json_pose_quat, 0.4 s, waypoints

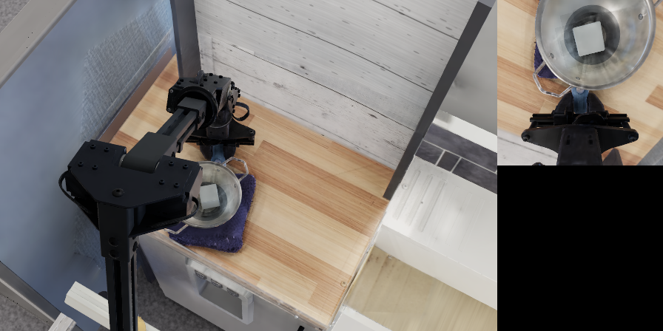R 331 90 14, -2 0 -100, -45 89 1, 16. Camera -7 -147 819, 38 21 -90, 49 -87 0
{"arm": {"position": [0.331, 0.090, 0.014], "rotation": [0.010, 0.230, -0.973, -0.001], "gripper": 0.016}}

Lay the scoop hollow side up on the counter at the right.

{"arm": {"position": [0.330, 0.078, 0.084], "rotation": [0.006, 0.205, -0.979, -0.002], "gripper": 0.000}}
